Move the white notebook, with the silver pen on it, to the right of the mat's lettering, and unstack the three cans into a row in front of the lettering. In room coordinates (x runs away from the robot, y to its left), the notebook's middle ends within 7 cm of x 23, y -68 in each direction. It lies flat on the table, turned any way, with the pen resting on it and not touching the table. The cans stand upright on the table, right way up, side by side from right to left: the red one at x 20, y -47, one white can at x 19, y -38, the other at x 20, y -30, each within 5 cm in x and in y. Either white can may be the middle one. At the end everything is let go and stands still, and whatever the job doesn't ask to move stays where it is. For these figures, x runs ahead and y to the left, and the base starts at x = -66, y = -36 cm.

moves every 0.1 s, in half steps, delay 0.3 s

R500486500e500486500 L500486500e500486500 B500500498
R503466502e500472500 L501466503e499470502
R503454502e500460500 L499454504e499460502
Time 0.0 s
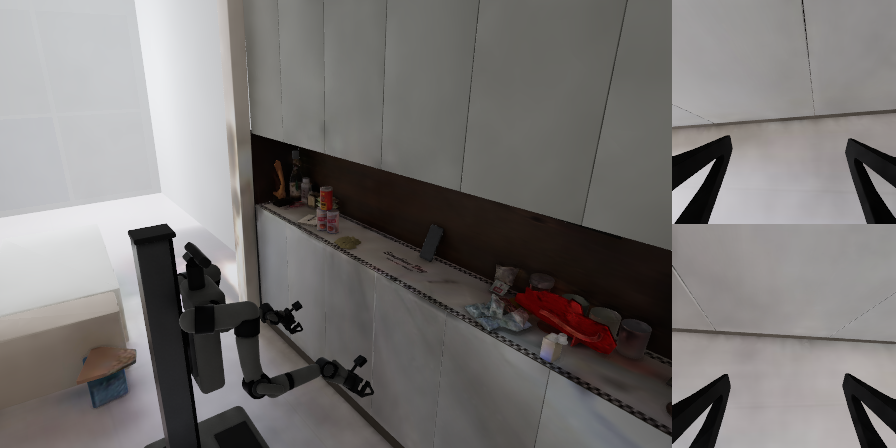C520 R533819625567568530557480420089e431762568 L452816744554564554555522419090e362763667

R503452502e500456500 L501452503e499456502
R502452501e501456498 L501452503e501454503
R502452501e501456498 L501452503e499454502
R503450502e500456500 L501452503e499454502
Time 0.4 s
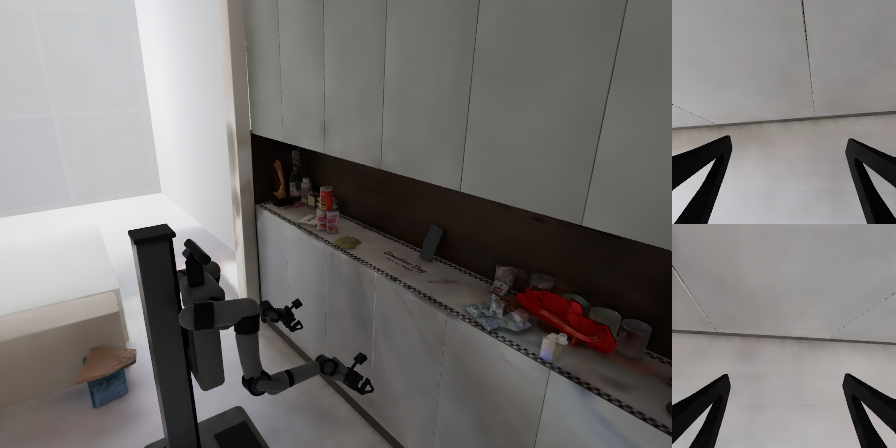C520 R533814625567568530557480420089e431758568 L452811744554564554555522419090e362758667

R503450502e502456501 L502452501e499454502
R502452501e500456500 L502452501e499454502
R503452499e501454498 L501452503e499456502
R503452499e501454498 L501452503e500456500
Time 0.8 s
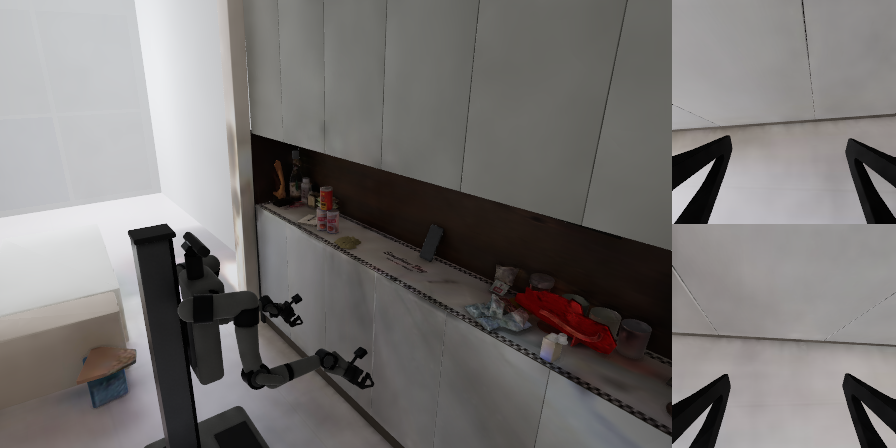C520 R533807625567568530557480420089e431751568 L452804744554564554555522419090e362752667

R503452502e502456501 L501452503e499456502
R503452502e502456501 L502452501e499456502
R503450502e500456500 L499452502e499454502
R502450501e500454500 L499452502e499454502
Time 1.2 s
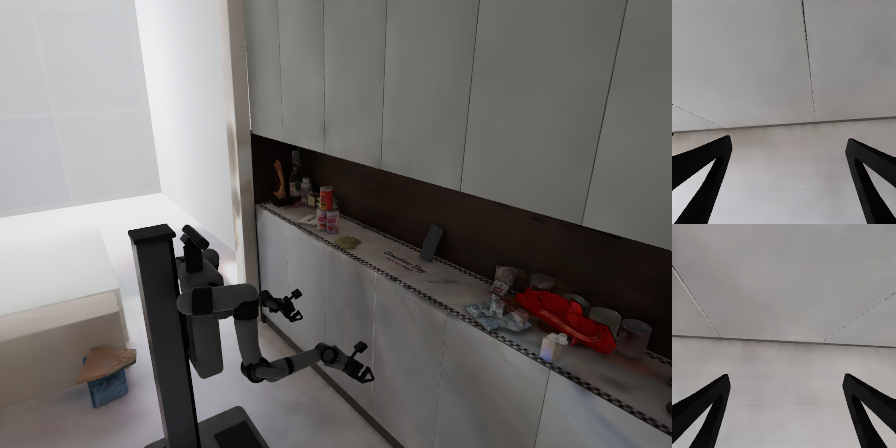C520 R533800625567568530557480420089e431744568 L452797744554564554555522419090e362744667

R502450501e500454500 L501454503e499454502
R502452501e500456500 L501452503e501454503
R502454501e500456500 L501452503e499456502
R502454501e501456498 L501454503e499456502
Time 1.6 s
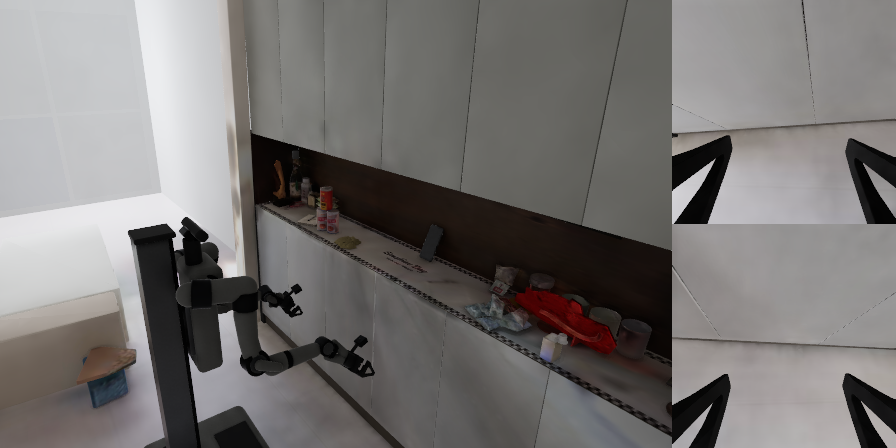C520 R533793625567568530557480420089e431737568 L452790744554564554555522419090e362737667

R502452501e501456498 L502452501e499456502
R503452502e500456500 L499452502e499456502
R504452501e502454501 L501452503e500454500
R502450501e500454500 L501452503e500454500
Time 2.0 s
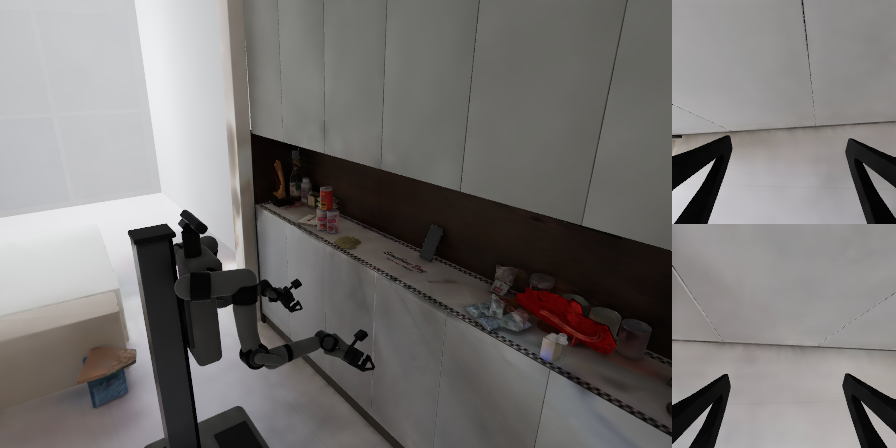C520 R533786625567568530557480420089e431730568 L452783744554564554555522419090e362730667

R502452501e500456500 L502452501e499454502
R503450502e502456501 L502452501e499456502
R502452501e501456498 L501452503e499456502
R503452499e501456498 L501452503e499456502
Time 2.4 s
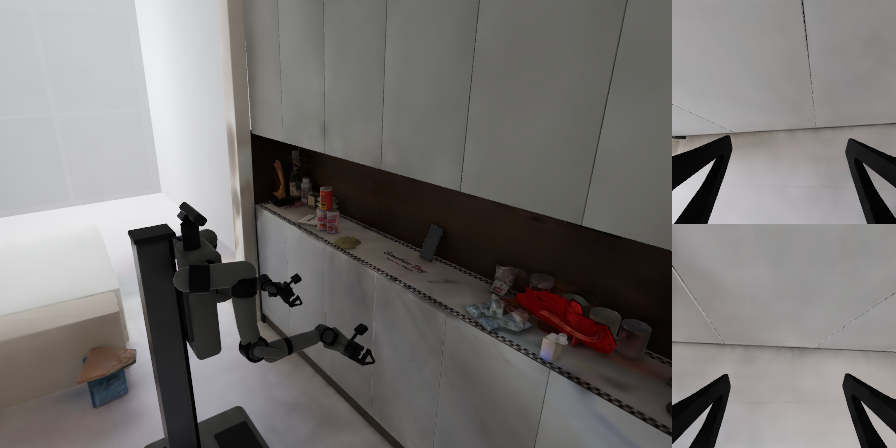C520 R533779625567568530557480420089e431723568 L452776744554564554555522419090e362723667

R502454501e502454501 L501452503e499454502
R502452501e502454501 L501452503e499454502
R503450502e502454501 L501452503e499454502
R503452502e502456501 L501452503e499456502
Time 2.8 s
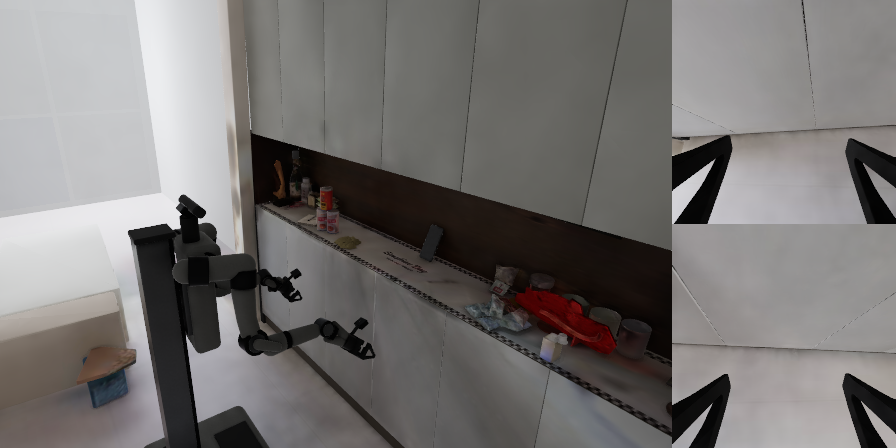C520 R533772625567568530557480420089e431716568 L452769744554564554555522419090e362717667

R503452502e502456501 L499454502e499456502
R503450502e500456500 L502454501e500456500
R503450502e500456500 L502452501e500456500
R503450502e500456500 L502452501e499456502
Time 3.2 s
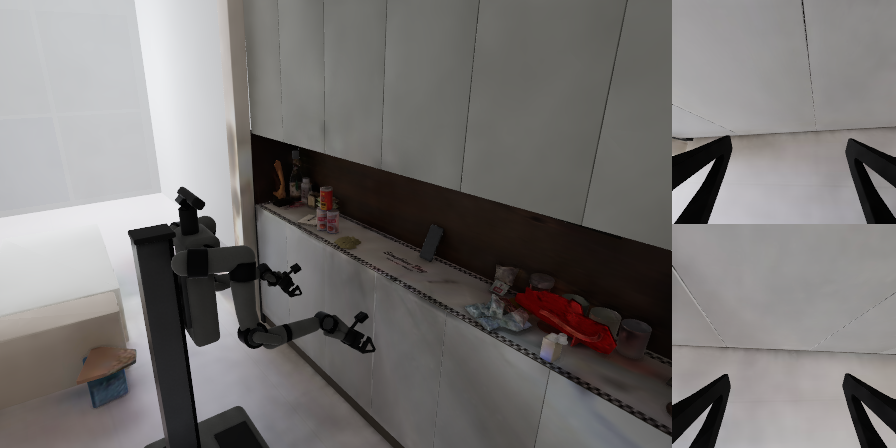C520 R533765625567568530557480420089e431709568 L452762744554564554555522419090e362709667

R502452501e501454498 L502452501e499456502
R502452501e501454498 L500454500e500454500
R502452501e500454500 L500452500e500454500
R503456502e500462500 L502458501e499462502
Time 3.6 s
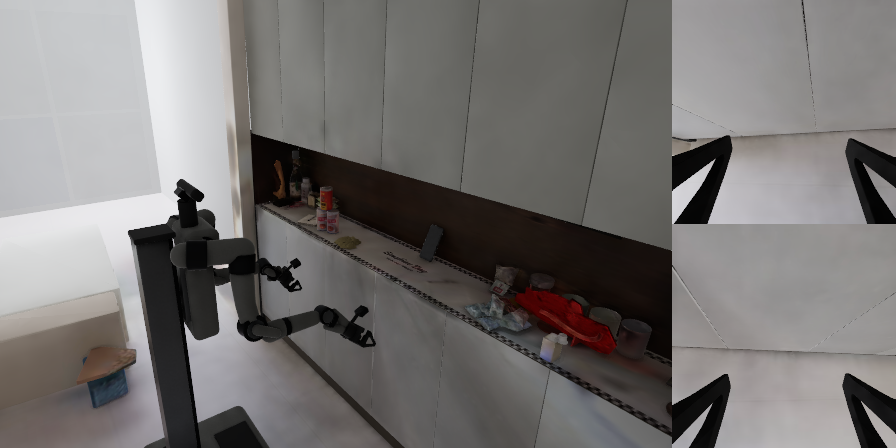C520 R533758625567568530557480420089e431702568 L452755744554564554555522419090e362703667

R503470502e500476500 L502472501e499476502
R503484499e502486501 L499486502e500486500
R503490499e502490501 L499494502e500490500
R503492499e502490501 L501494503e503490499
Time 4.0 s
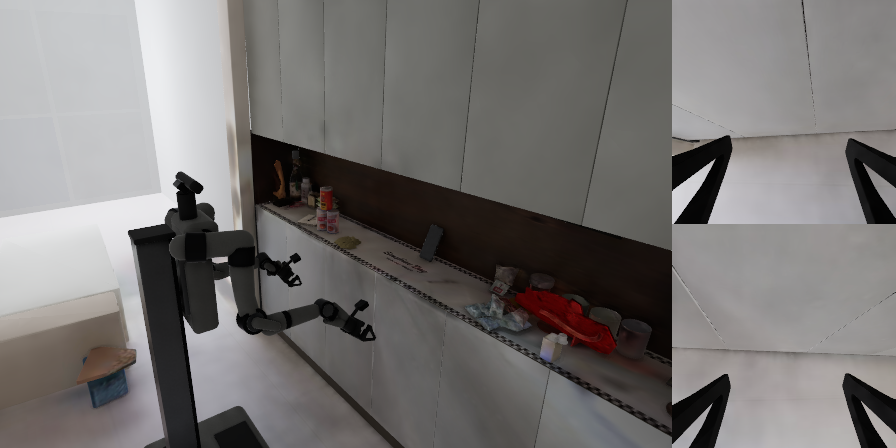C520 R533752625566569530557480420089e431697568 L452749744554564554555522419090e362697667

R502492501e501490503 L500494500e503492499
R502492501 L500494500
R502494501 L500494500
R502496501 L499496502
R502496501
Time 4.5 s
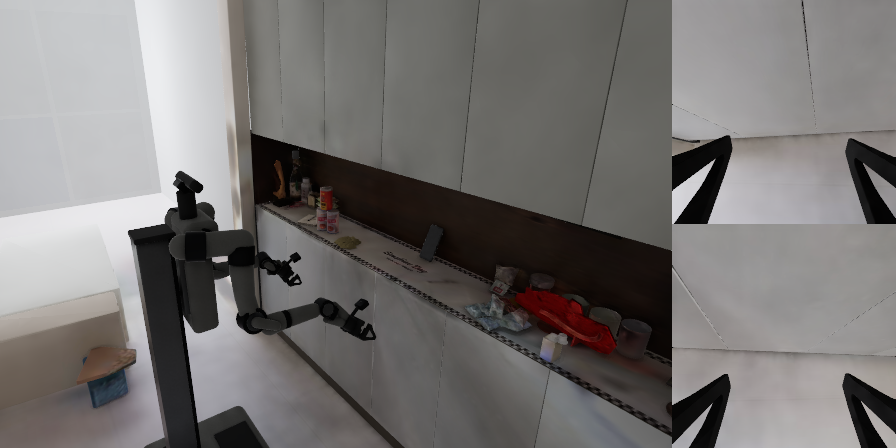C520 R533752625567568530557480420089e431697568 L452749744555564554555522419090e362697667

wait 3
R492506494499500502500 L499488497498504499500
R483512489498500503500 L499478494498508499500
R462530474496502509500 L496454488498518496500
R440546464495502514500 L491440482495524497500
R418568446494502520500 L483414479493534495500
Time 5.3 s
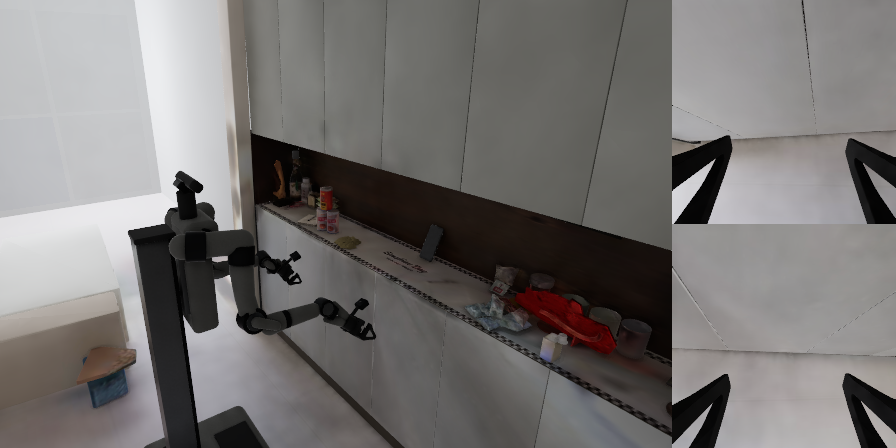C520 R533752625566569530557480420089e430697566 L453745744556563553553522418090e359696668

R403580436491502523500 L480394479493540493500
R396586429490504525500 L480382477493544493500
R395584426490504525500e432514468 L480386469493544493500
R397582427490504525500e434512472 L481386468493544493500
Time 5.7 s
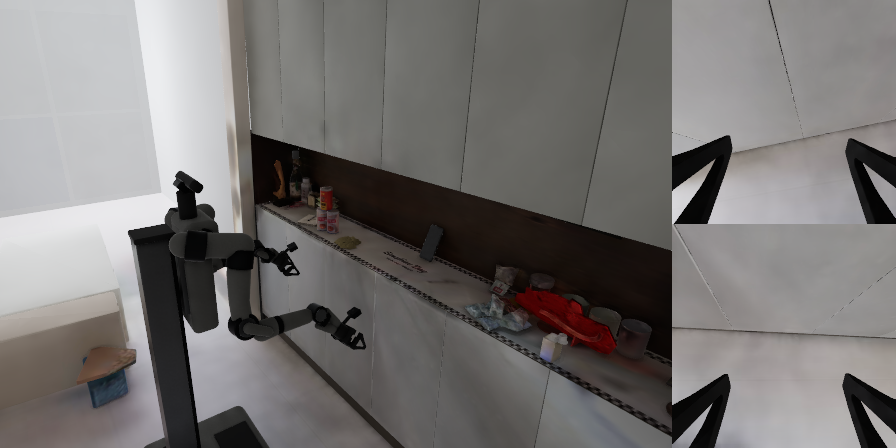C520 R518763616558577526558484420089e422700561 L451728740570562536534515407090e349693674

R395582431490502525500 L481386468492544494500
R395582431490502522500 L481384468492546494500
R397580427490504522500 L481380468493546493500
R396580429490504525500 L483380469494546491500
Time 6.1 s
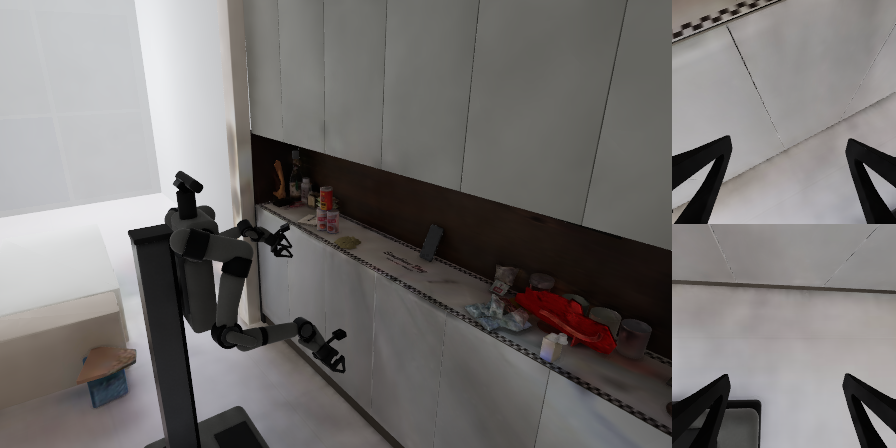C520 R497780603544587520558489420089e410702554 L448704734581558509506508400090e338684682

R395580431492504526500 L487372469493546488500
R393584427489504527500 L486372471493546488500
R389586425489504527500 L482372476494544491500
R393582430492502526500 L482374476494544491500
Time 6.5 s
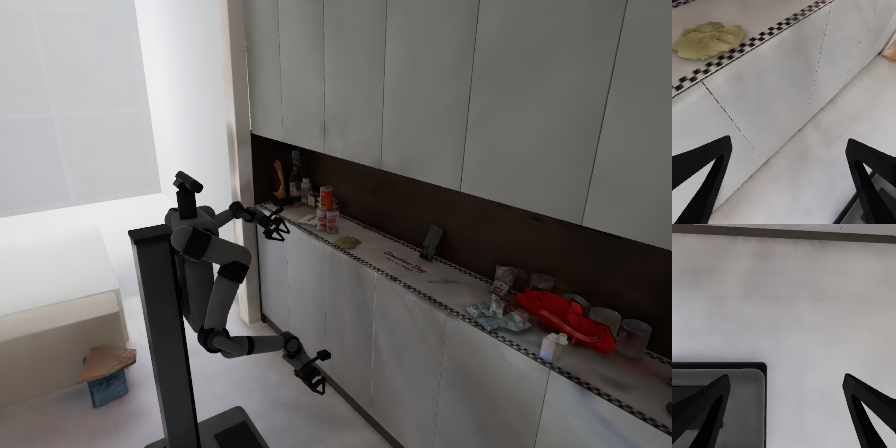C520 R478794590531594513558492419089e402703550 L445681726582553479474502403090e333674690

R398578433493502524500 L484372477495542489500
R414566441494502520500 L485390483497536491500
R428554453494502515500 L488408485497530491500
R454536471496502509500 L492442490496520495500
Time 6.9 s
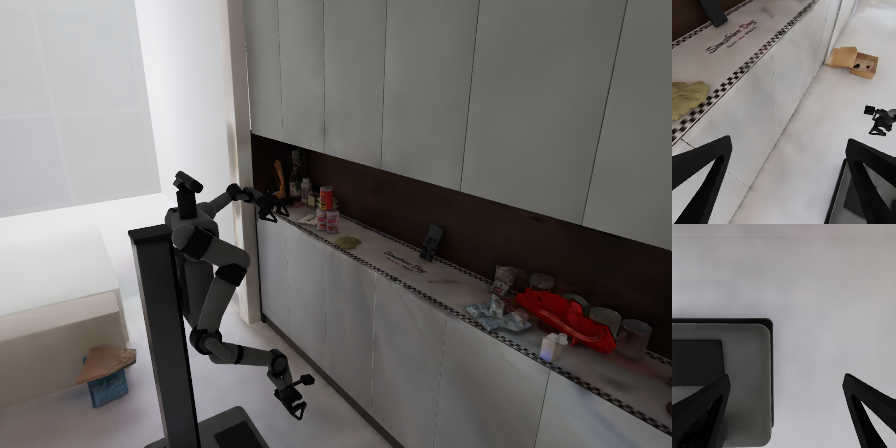C520 R456811576514599506558497418089e397702548 L442657720574546451446498416090e335663697

R470522484498502506500 L495462494498512496500e493454514
R488510497 L497482498499508497500e487464508
R496504502 L498494506
L500502507
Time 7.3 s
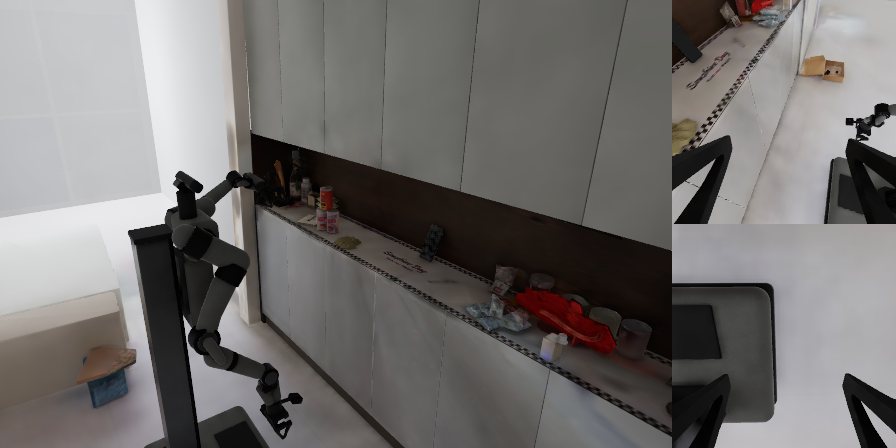C520 R445819568506600502556499417089e397702547 L440643717568541439433499426090e337655701

L499502504
L499500504
L499500504
L499500504
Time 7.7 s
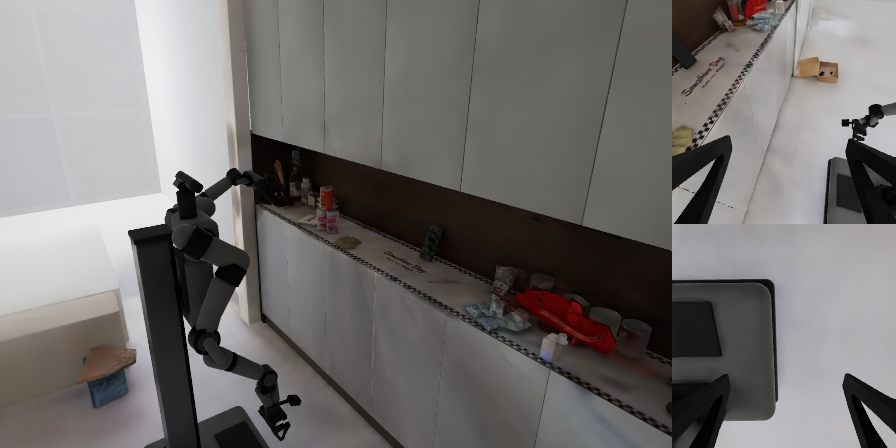C520 R445819568505600502556499417089e396702548 L440642717567541438432500426090e336652701

hold
hold
hold
B505502501
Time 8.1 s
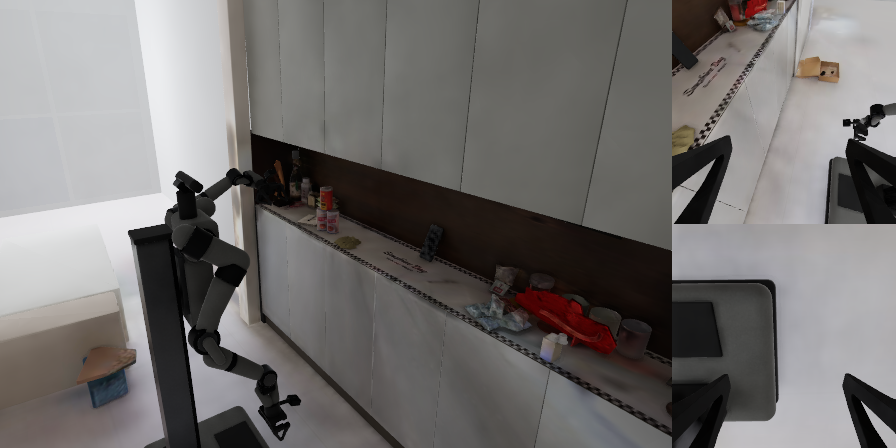C520 R445820569505600503556499417089e397702548 L440642718568541439433501426090e336652702

B509504502
B514505502
B517507503
B518507503
B518508503
B518508502
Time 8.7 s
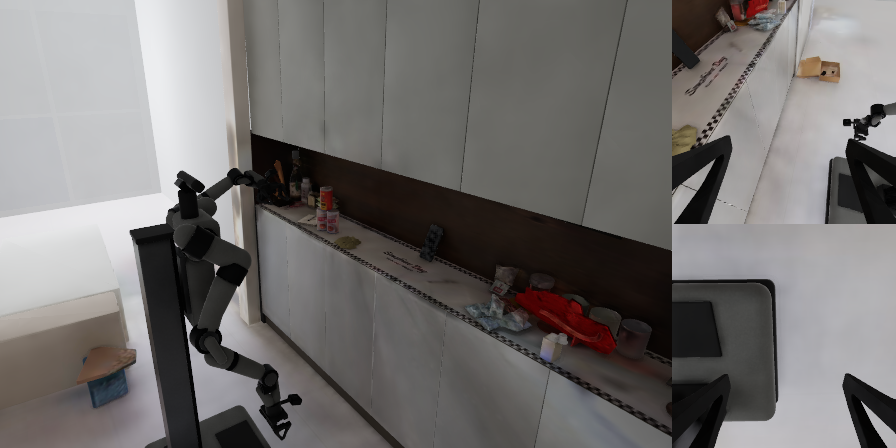C520 R446820570505600503556499417089e398702550 L441642720567541439433501426090e337652703

B517508503
B517508503
B517508503
B518508503
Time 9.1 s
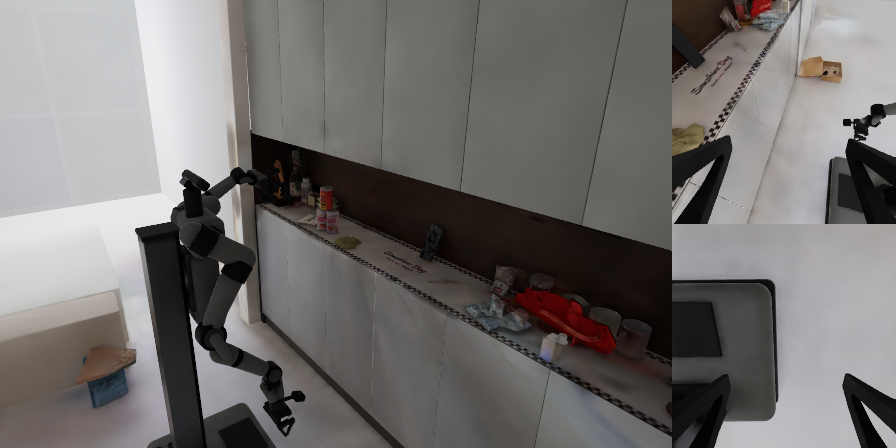C520 R449820575505600503557499418089e401702554 L444642724568541439433501426090e340652708

B518507503
B518507503
B518507503
B518508503
